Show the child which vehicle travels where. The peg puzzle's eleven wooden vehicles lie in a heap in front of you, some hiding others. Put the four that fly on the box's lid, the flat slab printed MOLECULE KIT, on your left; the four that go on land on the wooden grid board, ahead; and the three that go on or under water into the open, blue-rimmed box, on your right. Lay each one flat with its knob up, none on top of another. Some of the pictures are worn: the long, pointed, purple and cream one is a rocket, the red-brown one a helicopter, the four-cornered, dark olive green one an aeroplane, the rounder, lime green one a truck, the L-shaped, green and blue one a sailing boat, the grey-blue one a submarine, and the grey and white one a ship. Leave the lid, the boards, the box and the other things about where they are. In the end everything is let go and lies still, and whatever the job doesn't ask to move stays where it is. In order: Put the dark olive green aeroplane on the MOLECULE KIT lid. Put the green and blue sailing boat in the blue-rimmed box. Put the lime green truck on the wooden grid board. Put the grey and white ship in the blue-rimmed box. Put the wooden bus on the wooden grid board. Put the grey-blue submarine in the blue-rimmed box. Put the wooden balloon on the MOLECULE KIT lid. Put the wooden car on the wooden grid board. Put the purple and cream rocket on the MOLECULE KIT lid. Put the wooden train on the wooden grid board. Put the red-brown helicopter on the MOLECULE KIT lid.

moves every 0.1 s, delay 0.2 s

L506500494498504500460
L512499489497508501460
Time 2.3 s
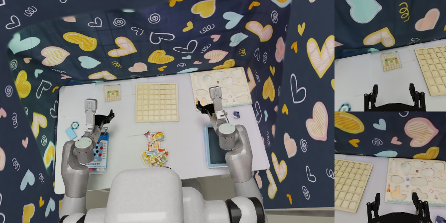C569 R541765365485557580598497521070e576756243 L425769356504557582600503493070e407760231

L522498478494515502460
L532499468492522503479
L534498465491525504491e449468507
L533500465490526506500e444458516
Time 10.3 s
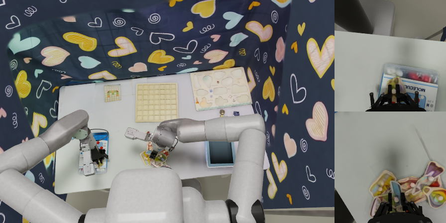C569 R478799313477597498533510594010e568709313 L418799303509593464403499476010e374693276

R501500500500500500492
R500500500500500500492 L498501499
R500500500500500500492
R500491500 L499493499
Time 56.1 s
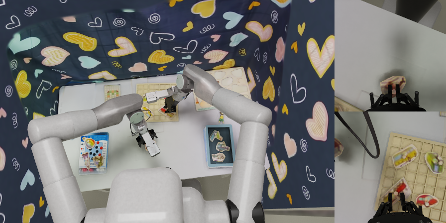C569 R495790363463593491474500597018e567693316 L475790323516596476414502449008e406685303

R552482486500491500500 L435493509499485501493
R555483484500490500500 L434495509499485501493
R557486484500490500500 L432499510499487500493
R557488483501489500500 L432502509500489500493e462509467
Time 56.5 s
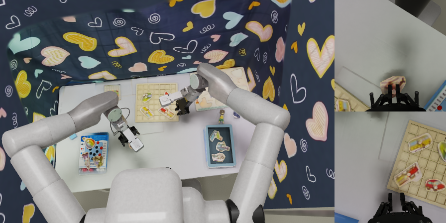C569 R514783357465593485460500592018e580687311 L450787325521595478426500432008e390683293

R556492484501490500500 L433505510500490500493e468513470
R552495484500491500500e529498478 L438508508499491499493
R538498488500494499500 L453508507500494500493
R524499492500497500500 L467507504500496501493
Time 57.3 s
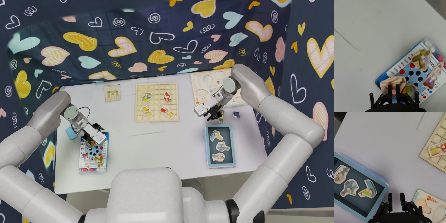C569 R542779349469593479444500583018e596683300 L417789329524595481438500421008e376687278

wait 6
L501507499
L502514498
L501518497
L500519498
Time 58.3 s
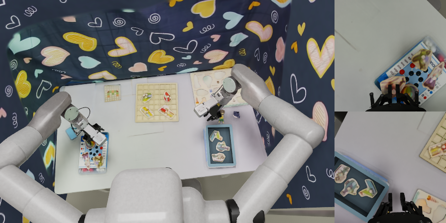C569 R542779349469593479444500583018e596683300 L417791329524595481438500421008e376687279

L500515498
L500510498e500510500
L500504500e499508499
hold
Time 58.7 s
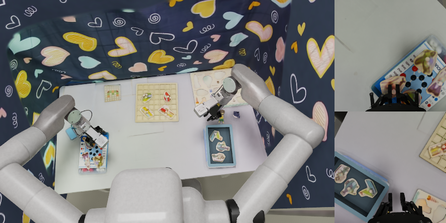C569 R542779349469593479444500583018e596683300 L417798328524595481438500422008e377690281

hold
hold
hold
L499500500500500500514
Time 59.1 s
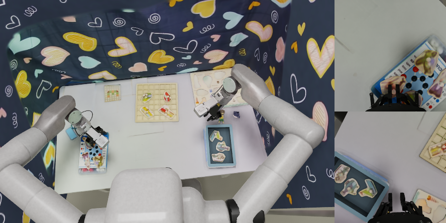C569 R542779349469593479444500583018e596683300 L417798328524595481438500422008e377691280

L500500500500500500511
L500500500500500500509
hold
hold
hold
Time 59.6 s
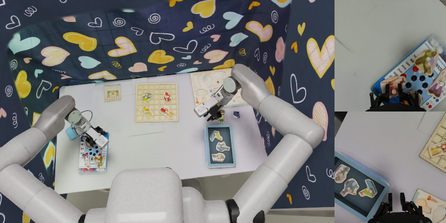C569 R542779349469593479444500583018e596683300 L417798328524595481438500421018e376691280

hold
L500493500
L500486500
L501472507500500500540
L501463513500500500540
L501460522502500499540
L500463526502500499521
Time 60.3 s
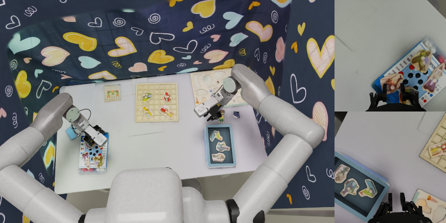C569 R542779349469593479444500583018e596683300 L417791329524595479438498421040e376689279

L500472523501500500509
L500481518e510486509
L501491509e507489506
L499496504
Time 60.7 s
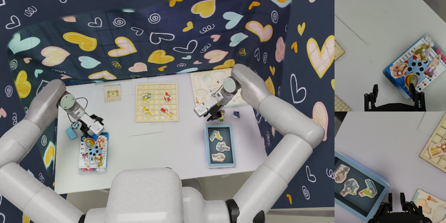C569 R542779349469593479444500583018e596683300 L416779337525595480438499421070e378685281

hold
hold
hold
hold
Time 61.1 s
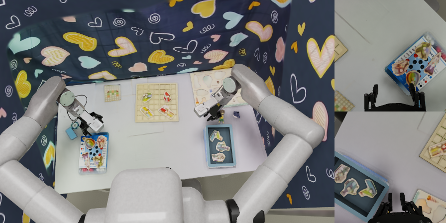C569 R542779349469593479444500583018e596683300 L416777338524595480438499421070e379683282

hold
hold
hold
hold
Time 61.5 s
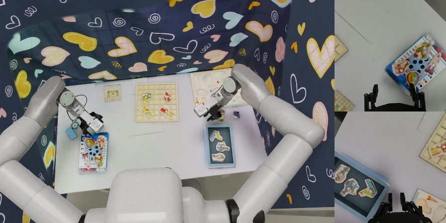C569 R542779349469593479444500583018e596683300 L416777338524595480438499421070e379683282

hold
hold
hold
hold
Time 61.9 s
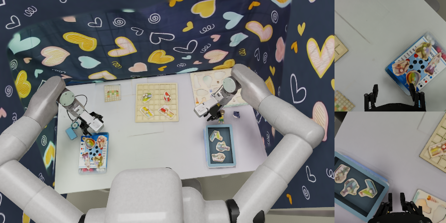C569 R542779349469593479444500583018e596683300 L416777338524595480438500421070e379683282

hold
hold
hold
hold
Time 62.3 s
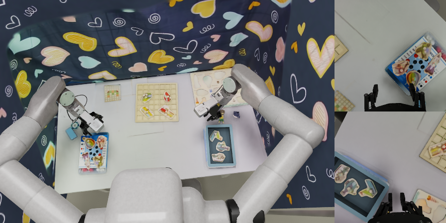C569 R542780349469593479444500583018e596683300 L416777338524595480438500421070e379683282

done
